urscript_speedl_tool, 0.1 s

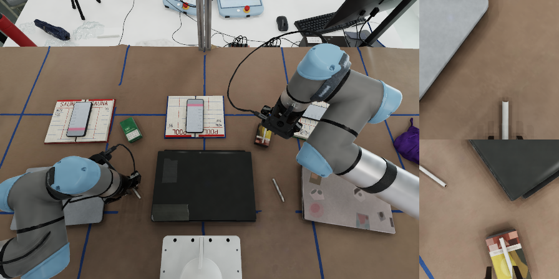R 234 578 254, 2 100 -4, -83 4 56, 26. L -281 671 53, 0 100 -1, 75 0 66, 26. Camera 691, 1 94 35, 100 -1 0

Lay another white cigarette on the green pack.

speedl(in_tool([-0.001, -0.007, 0.008, 0.00, 0.00, 0.00]), a=5) # right
rq_move(179) # right
speedl(in_tool([0.002, 0.001, 0.012, 0.00, 0.00, 0.00]), a=5) # left
rq_move(177) # left
